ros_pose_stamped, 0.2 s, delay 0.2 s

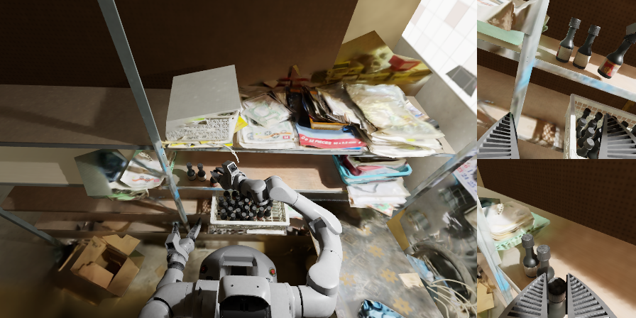R 569 139 147, 62 59 -52, 68 -73 0, 25. L 356 261 5, 93 0 -37, 12 -95 30, 118. Camera -80 31 1075, 62 -1 -79, 2 -100 3
right_pose: {position: {x: 0.5686, y: 0.1391, z: 0.1468}, orientation: {x: -0.810, y: -0.319, z: -0.457, w: 0.182}}
right_gripper: {position: 0.0249}
left_pose: {position: {x: 0.3562, y: 0.2609, z: 0.0046}, orientation: {x: 0.817, y: 0.136, z: 0.552, w: 0.093}}
left_gripper: {position: 0.1184}

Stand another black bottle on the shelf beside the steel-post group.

right_pose: {position: {x: 0.5931, y: 0.1474, z: 0.1430}, orientation: {x: -0.815, y: -0.301, z: -0.465, w: 0.172}}
right_gripper: {position: 0.0150}
left_gripper: {position: 0.1191}
